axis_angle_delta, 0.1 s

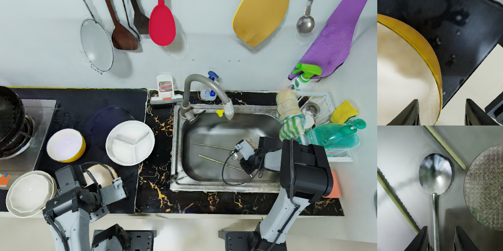R 332 -255 59, 31 18 -93, 64 -77 7, 23. L 126 301 252, 11 8 -99, -86 -49 -13, 41. Camera 63 14 1003, 43 -1 -90, 1 -100 1

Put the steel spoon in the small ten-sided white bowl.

right position: 0.1 0.2 -3.5; rotation: 0.08 0.92 -0.38 2.2; gripper: 2.4
left position: 0.1 0.2 4.5; rotation: 0.49 -0.86 0.14 2.4; gripper: 4.2
